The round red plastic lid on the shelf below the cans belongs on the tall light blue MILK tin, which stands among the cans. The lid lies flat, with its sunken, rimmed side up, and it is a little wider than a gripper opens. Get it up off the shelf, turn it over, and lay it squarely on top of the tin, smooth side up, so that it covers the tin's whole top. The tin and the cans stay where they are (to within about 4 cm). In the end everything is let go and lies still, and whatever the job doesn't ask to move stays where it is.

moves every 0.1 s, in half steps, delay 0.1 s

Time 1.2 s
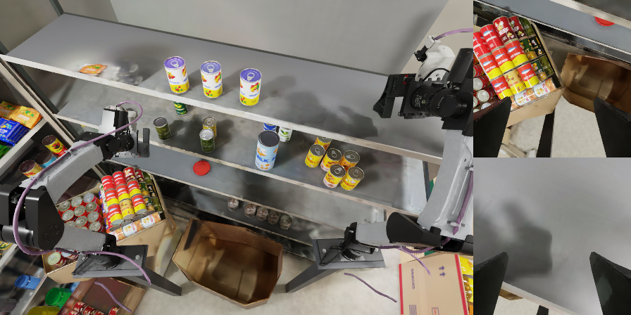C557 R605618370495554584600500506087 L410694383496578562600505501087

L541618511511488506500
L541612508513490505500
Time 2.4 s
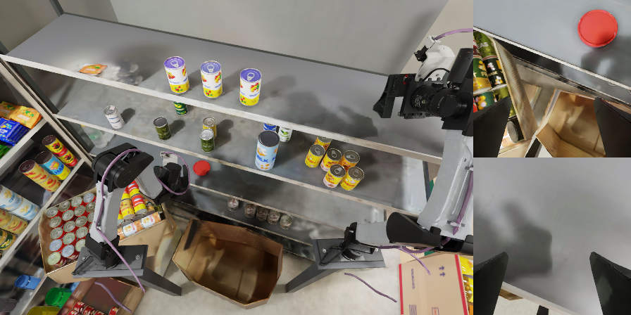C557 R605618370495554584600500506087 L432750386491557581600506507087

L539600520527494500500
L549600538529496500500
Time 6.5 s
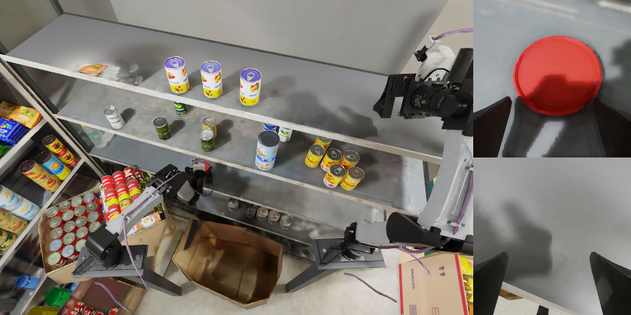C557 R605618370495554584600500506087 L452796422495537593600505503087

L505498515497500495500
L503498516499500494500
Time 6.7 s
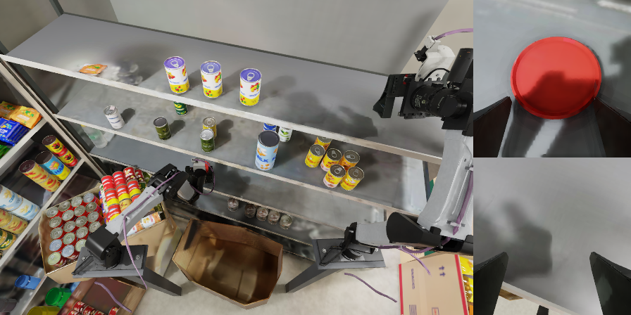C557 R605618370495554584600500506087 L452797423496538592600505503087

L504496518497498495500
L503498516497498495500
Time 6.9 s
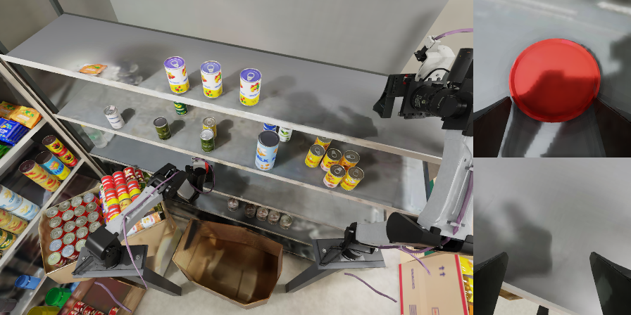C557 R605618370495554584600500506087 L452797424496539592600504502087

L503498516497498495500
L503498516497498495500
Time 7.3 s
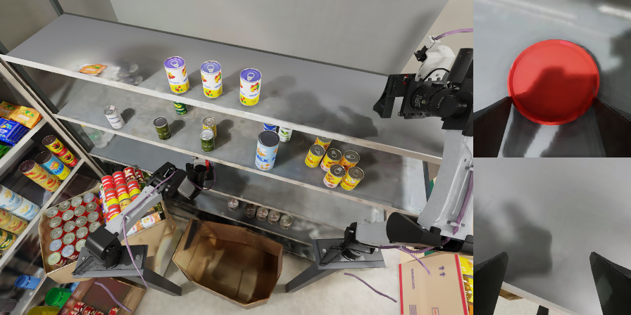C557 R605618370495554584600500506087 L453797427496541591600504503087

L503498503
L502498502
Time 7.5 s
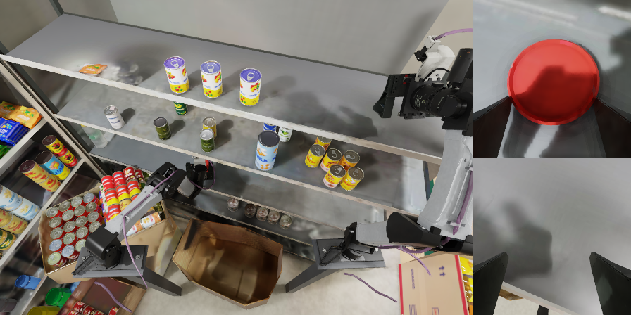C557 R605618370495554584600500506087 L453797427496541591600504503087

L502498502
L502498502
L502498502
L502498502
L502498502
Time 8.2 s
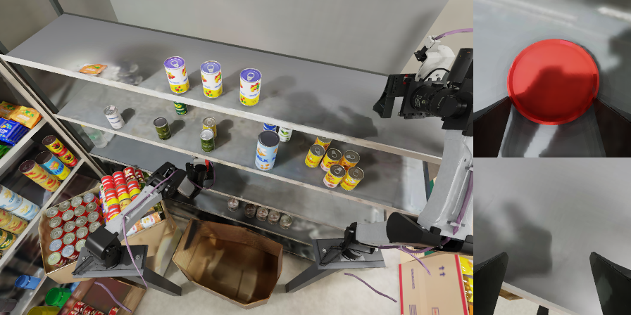C557 R605618370495554584600500506087 L453797427496541591600503503087

L500498502502500500494
L500498502500500500494
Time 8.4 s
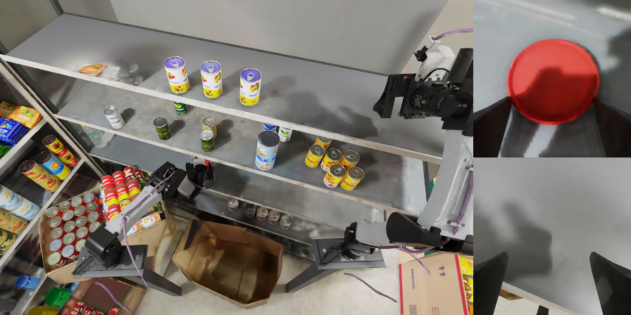C557 R605618370495554584600500506087 L453797427496541591600502503087

L500498502500500500504
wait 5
R491498496500498500500 L508480510505500497500
R481498490500494500500 L516462519509500496500
R469494480500492502500 L538436506516500497500
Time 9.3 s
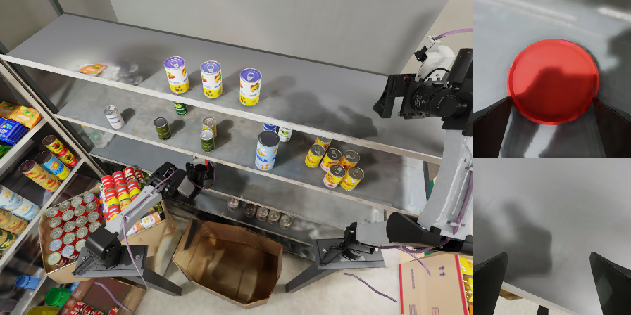C557 R604618370494554584600500506087 L453797427496541591600502503086

R457490472502488502500 L560410493523500495500
R444486461505484503495 L570414444523500503500
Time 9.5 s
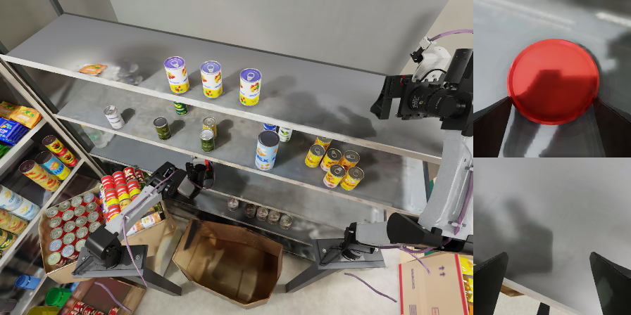C557 R602619369491555583600501510087 L453795427496539592600501504086

R438482452507482503495 L581424401521502510500
R437486446505480505494 L566442369514502519500
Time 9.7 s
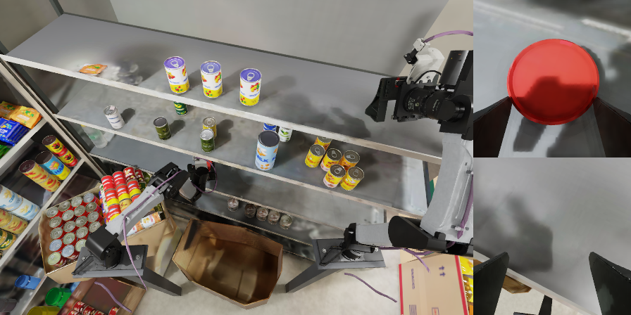C557 R597618367486555583599502515084 L459790422498533594600500502086

R439492448503480505500 L538458355510500527500
R440500452499478504500 L509454355509498531500
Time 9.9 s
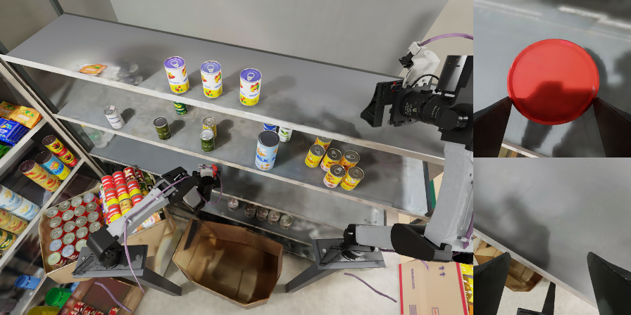C557 R591617362480553582597503522081 L465789410500531595600504498086

R440502452499476504500 L496442360509498533500
R441506456499476504495 L491420367512500534500
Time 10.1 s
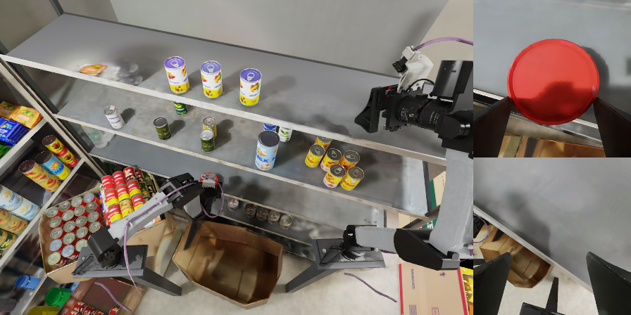C557 R585617359473554580595504530080 L465789396500531595599512496086

R443508455499476506495 L490404371512504536500
R446512459497476505495 L491380383512510538500
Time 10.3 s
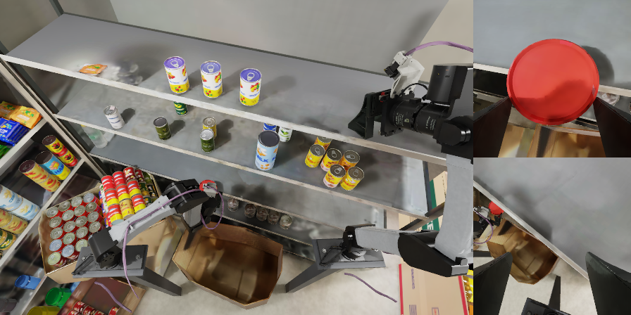C557 R580618355466554577592505538077 L464785384500530595597521493086

R447512462497476505500 L493362395513514540500
R446516469497474505500 L508340423512522536500
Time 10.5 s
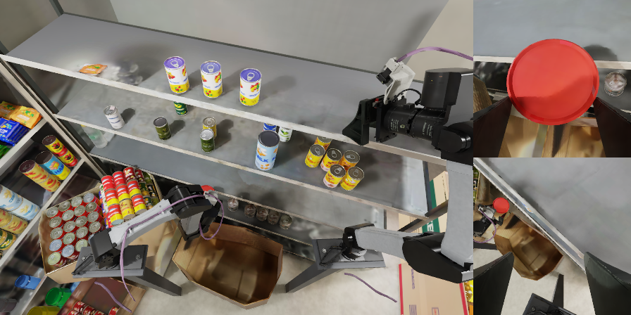C557 R575619352459555573589507545074 L463778373502530596594532488086

R447518473497476505500 L521326444509526533500
R446518477499474504495 L532320467506532529500
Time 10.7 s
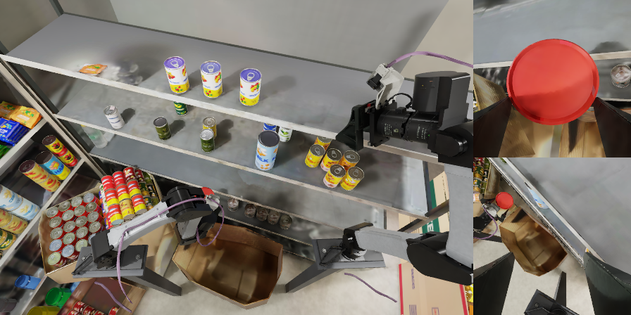C557 R570622349453556568585509552074 L464766366506529596590541482086

R444520477497474505495 L538324477504538526500
R442524480497474505495 L541334483503546522500
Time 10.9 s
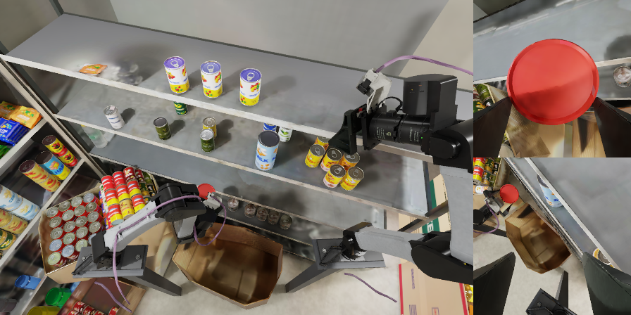C557 R565624348447557563581510558070 L466752365511529595585547476086

R441528482497472505500 L539344483500552520500
R441530482495472505500 L535350484504556520500
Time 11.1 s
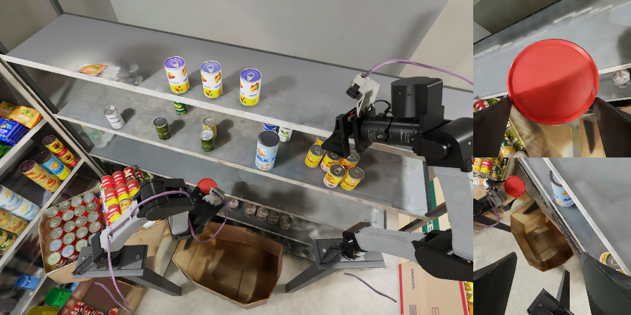C557 R560627347442557558576511564068 L469739364519530593580550467086

R438532481495472505500 L533350485506560517500
R435532482495472505495 L526352486512564516500
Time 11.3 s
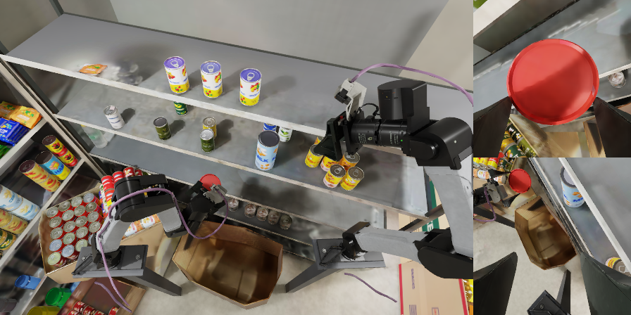C557 R555630347438558553571512569067 L473727363531531590573553457086

R435534483495472503495 L523352483517568513500
R435536485495472503495 L523364474525572511500
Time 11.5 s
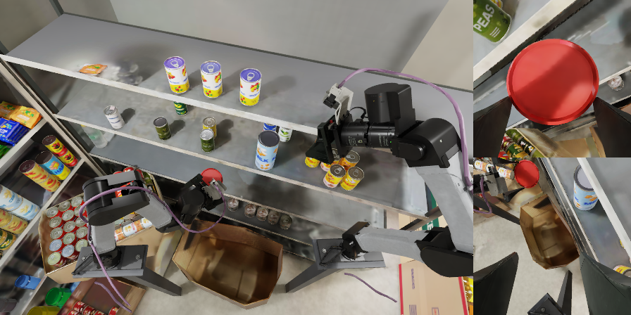C557 R550633346434558548566513574064 L474715363543530585565555448086

R434540488492474502500 L525380466531572512500
R436546489492474500500 L530406459540570514500
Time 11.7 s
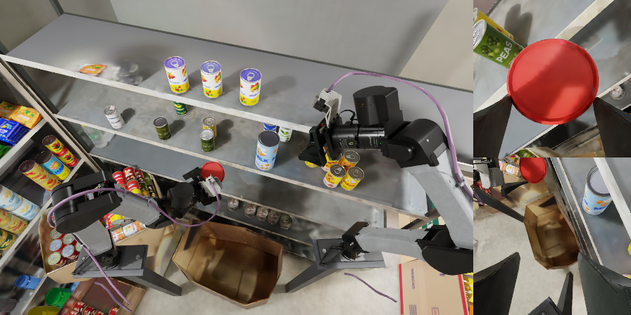C557 R545636345431558543561514578061 L476703363555526579557558442086

R436546489492474502500 L535426453544568515500
R438546489494474501495 L543448452548564514500
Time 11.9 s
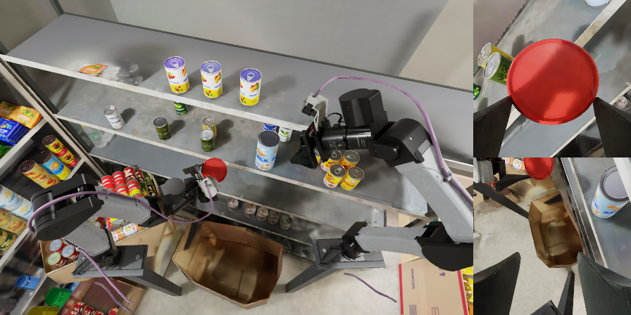C557 R540640345429559537556516581061 L478695361567520571546564439086

R438548487494474501495 L547456453552562511500
R440548488496474499494 L552468450555558510500
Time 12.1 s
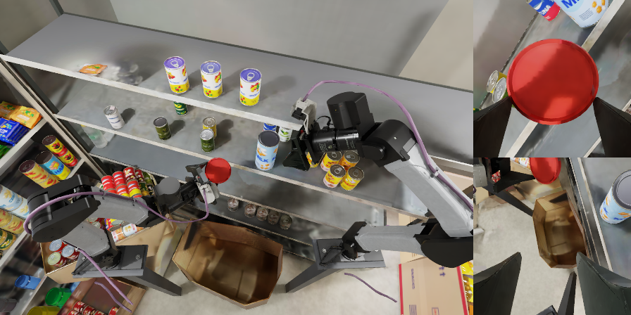C557 R535644345427560532552518584057 L482690359577512562537572441086

R440550488496474499500 L552490448554556515500
R443550490496476499500 L548500447553554517500
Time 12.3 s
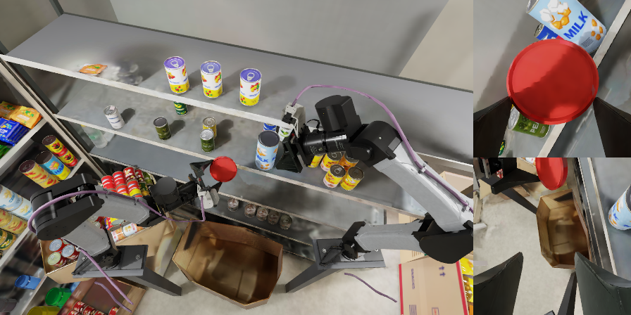C557 R530648345425561528547519586054 L487685356585504552529579447086

R447548491496476501500 L544490447552552513500
R453544492498478500500 L537472453549548508500
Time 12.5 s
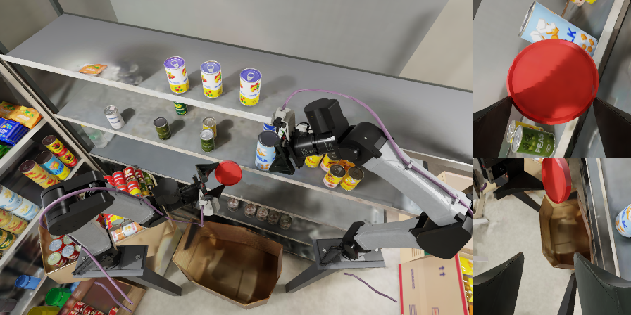C557 R526653345424561523543520588053 L491686353591502541520586453086

R459538491498480500500 L531460456544544505500
R465532489500482500495 L525448464539538500500
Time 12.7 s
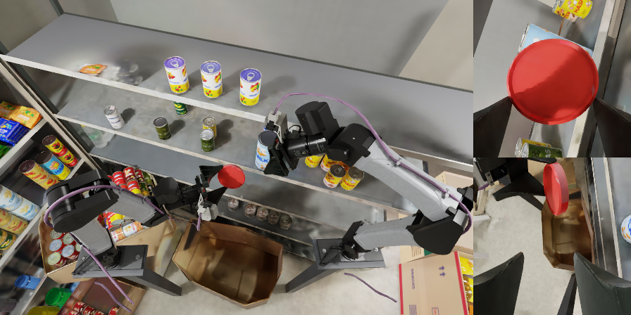C557 R523656345424562519539520590053 L493685351595501531512591460086

R469526490500484500495 L519442467534534499500
R477520491500486502500 L511446473526526496500
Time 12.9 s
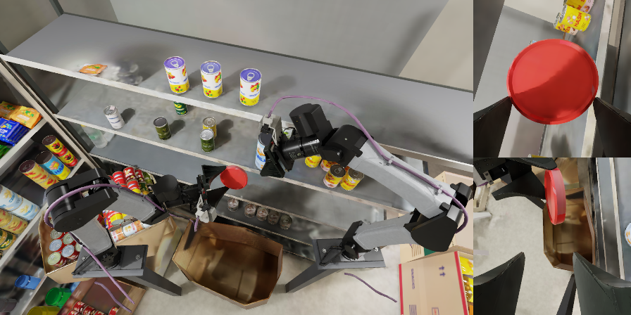C557 R520659345423562517537521591050 L495684349598501522507593465086

R482514492500488502500 L507440476523520493500
R488508490500490502500 L504448483519514492500
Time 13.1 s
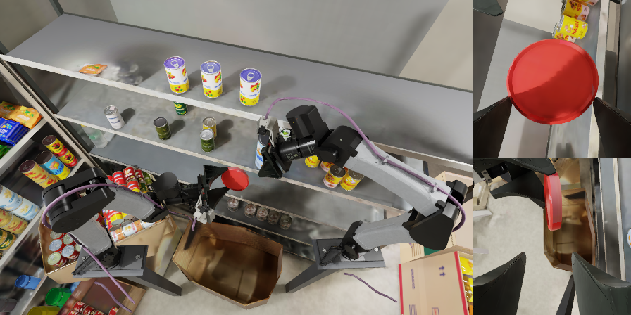C557 R519661345423562516535521591049 L496682347599501516505595469086

R490504492500492502500 L501460487515510493500
R490502492500492502500 L500466492513506493500
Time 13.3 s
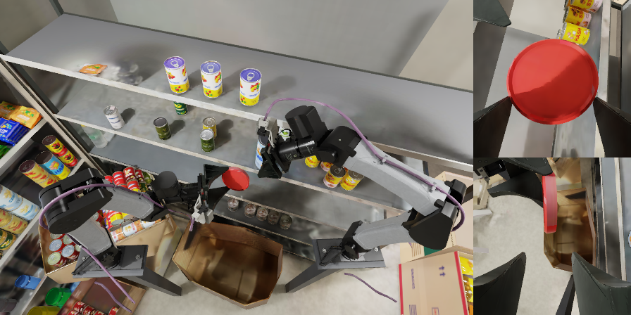C557 R519661345423562515535521591049 L496680346599500513504596471086

R490502492500492502500 L500468492511504494500
R492502492500492502500 L501468494511502494500
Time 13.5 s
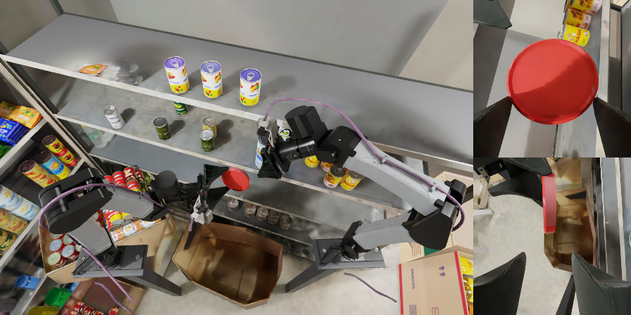C557 R519661345423562515534521591049 L496680346599500512504596471086

R492502492500492502500 L499468496509502494500
R492502492500492502500 L499468496509502494500
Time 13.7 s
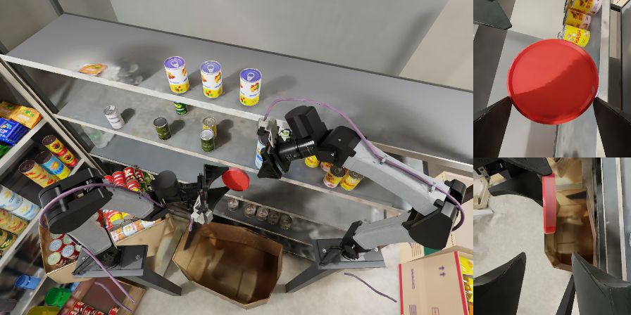C557 R518661345423562514534521592049 L496680346599500512504596471086

R492502493500494502500 L499468496509502494500
R492502493500494500500 L499466496511502494500
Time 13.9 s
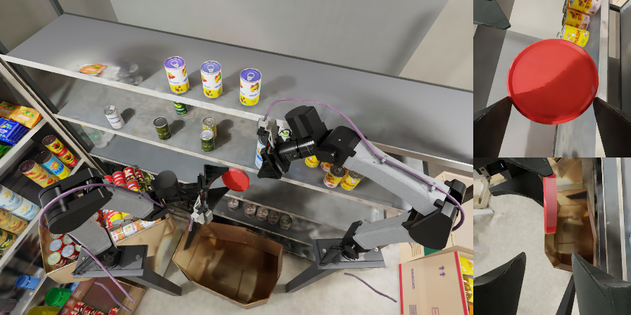C557 R518661345423562514534521592049 L496681346599500512503596471086

R492502493502494500500 L499466496510502492500
R492502493502494502500 L499466496510500492500
R492500493502494502500 L499466496508500492500
R493500495 L499466496508500492500
R493500495 L499466496508500492500
R493500495 L499466496508500492500
R493500495502494502500 L499466496510500492500
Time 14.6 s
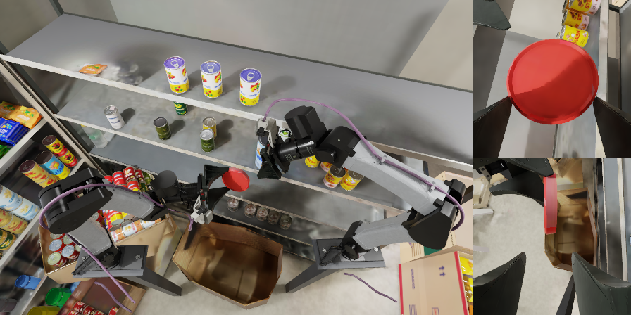C557 R518661345423562514534522592049 L496681346599500511503596471086

R493500495 L499470496509500494500
R493500495 L501480496507500496500
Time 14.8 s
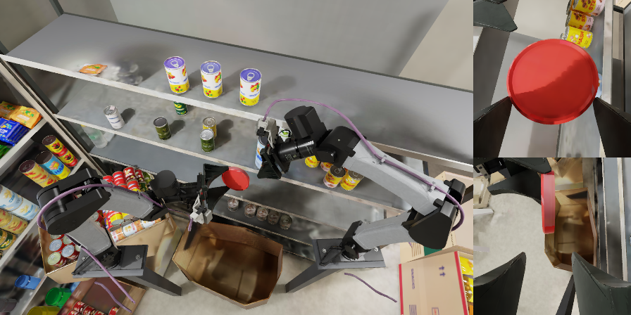C557 R518661345423562514534522592049 L496679346599498511505596473086

R493500495 L501486496
R493500495 L502490498
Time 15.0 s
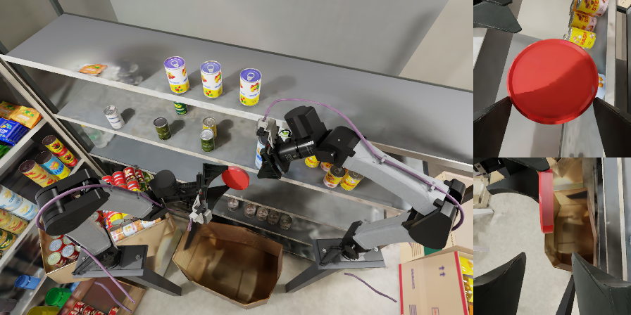C557 R518661345423562514533521592049 L496678346599497511506596474086

R494500493 L502490498
R497500495 L501490496
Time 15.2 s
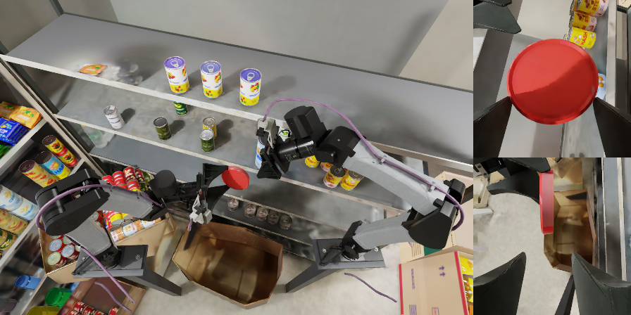C557 R518661345422561513532521592049 L496678346599497511506596474086

R497502497 L503490495
L501490496
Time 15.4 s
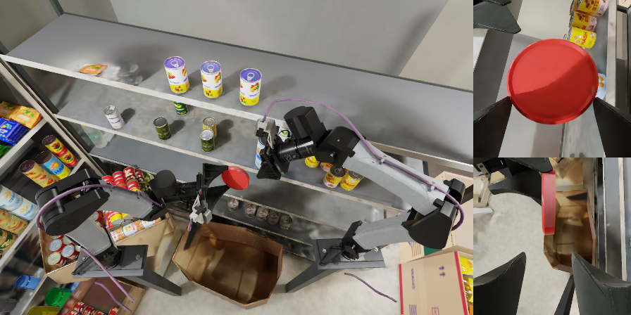C557 R518661344422561513532521593049 L496678346599497511505596474086

L502490498
R482516500498500500500 L502490498
R466528503496500501500 L503490495
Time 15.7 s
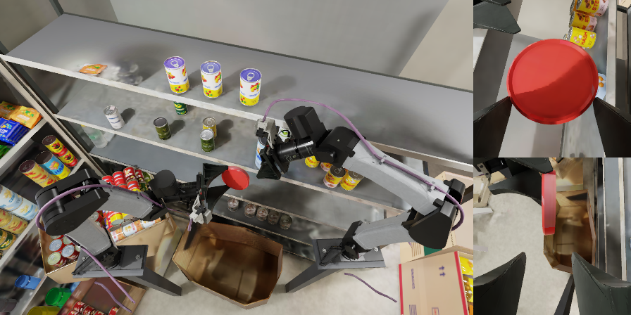C557 R517661345422561513531520593049 L496678346599497511505596474086

R472530502493502497500 L503490495
R478530503493504497500 L501490496
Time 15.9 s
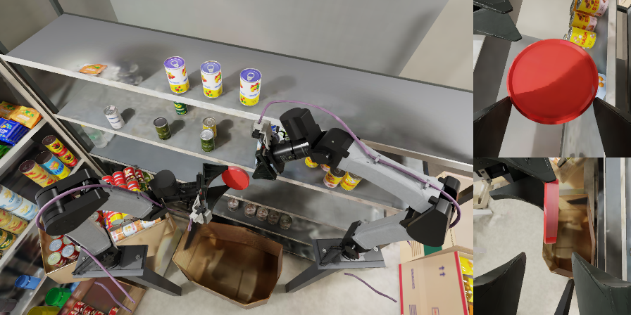C557 R514663345421560512529520593049 L496678346599497511505596474086

R479520505496506499500 L502490498
R481518506496506499500 L502490498
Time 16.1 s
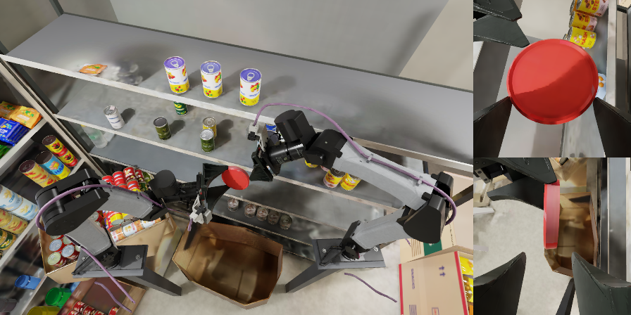C557 R512665345421560511529521593049 L496678346599497511505596474086

R483520508495506497500 L502490498
R488518509498508498500 L501490496
